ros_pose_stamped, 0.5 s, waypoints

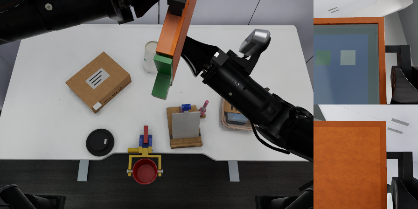R 282 -40 497, 62 76 18, 33 -5 -94, 11. L 213 -23 708, 22 -97 12, -33 4 94, 11. Camera 10 -2 857, 39 2 -92, 1 -100 -1
right_pose: {position: {x: 0.2825, y: -0.0405, z: 0.4965}, orientation: {x: -0.628, y: 0.125, z: -0.360, w: 0.678}}
right_gripper: {position: 0.0110}
left_pose: {position: {x: 0.2132, y: -0.0232, z: 0.7080}, orientation: {x: 0.662, y: -0.031, z: 0.202, w: 0.721}}
left_gripper: {position: 0.0108}

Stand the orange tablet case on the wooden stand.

right_pose: {position: {x: 0.2811, y: -0.0416, z: 0.4966}, orientation: {x: -0.627, y: 0.124, z: -0.361, w: 0.679}}
right_gripper: {position: 0.0222}
left_pose: {position: {x: 0.2131, y: -0.0225, z: 0.7087}, orientation: {x: 0.661, y: -0.031, z: 0.206, w: 0.721}}
left_gripper: {position: 0.0000}
